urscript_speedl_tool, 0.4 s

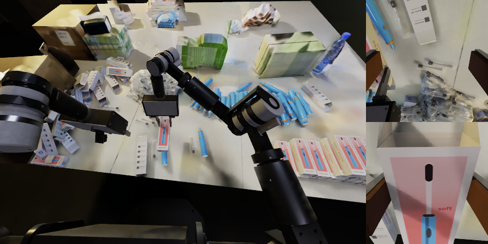R -115 578 346, -3 99 -14, 100 3 -3, 49. L -255 441 234, 4 98 20, -99 0 17, 65. Base. Head 0 46. Camera 686, -4 85 52, 100 5 0

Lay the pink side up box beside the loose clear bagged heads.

speedl(in_tool([-0.026, 0.140, 0.122, -0.10, -0.14, -0.26]), a=5) # right
rq_move(94) # right
speedl(in_tool([0.000, 0.000, 0.000, 0.00, 0.00, 0.00]), a=5) # left
rq_move(27) # left
set_base([0.000, 0.000, 0.000])
set_head([0.00, 0.00])
